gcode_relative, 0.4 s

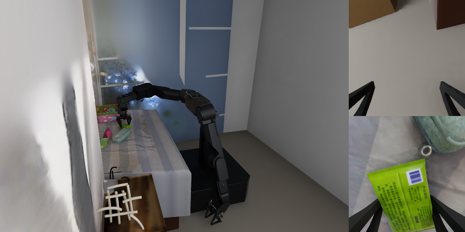R 670 -213 29, -5 15 -99, 93 38 1, 67. L 156 455 -492, 79 20 -58, 0 -95 -32, 99. Base. Camera 717 1547 796, -25 -90 -37, -96 27 0

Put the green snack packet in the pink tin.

T1 G91 G1 X1.6 Y-4.4 Z43.5 A1.3 B0.5 C-6.4 S26.5
